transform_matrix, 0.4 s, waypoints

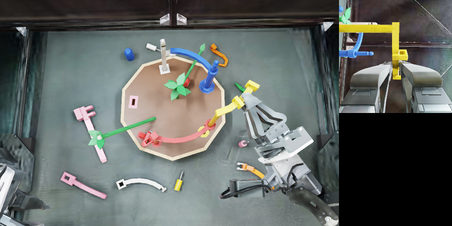R 122 -126 273, 83 55 -1, 1 1 100, 8. L -76 248 212, -20 -46 -87, 93 -37 -1, 24. Camera 2 5 718, 22 1 -98, -1 -100 -1
right matrix: -0.553 0.008 0.833 0.122 0.833 0.007 0.553 -0.126 -0.001 1.000 -0.011 0.273; gripper: 0.008
left matrix: 0.316 0.928 -0.197 -0.076 0.807 -0.372 -0.458 0.248 -0.498 -0.015 -0.867 0.212; gripper: 0.024

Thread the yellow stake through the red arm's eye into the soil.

right matrix: -0.554 0.000 0.833 0.122 0.833 -0.005 0.554 -0.125 0.004 1.000 0.003 0.263; gripper: 0.000
